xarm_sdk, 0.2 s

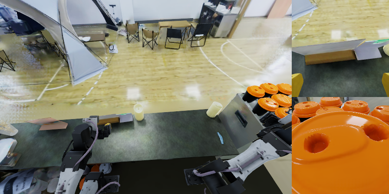R 159 -625 348, 55 -78 -30, -82 -58 0, 66. L 272 296 227, 86 -4 -51, -4 -100 0, 93. Camera -61 28 850, 65 -3 -76, -7 -100 -2
right.set_servo_cartesian([158.7, -625.1, 348.0, 179.5, -72.4, -54.3])
right.set_gripper_position(601)
left.set_servo_cartesian([271.5, 296.1, 227.4, -179.9, -59.5, -2.6])
left.set_gripper_position(845)

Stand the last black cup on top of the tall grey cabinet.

right.set_servo_cartesian([160.0, -635.9, 314.4, 182.2, -68.6, -55.8])
right.set_gripper_position(587)
left.set_servo_cartesian([271.5, 296.1, 227.4, -179.8, -59.4, -2.6])
left.set_gripper_position(850)
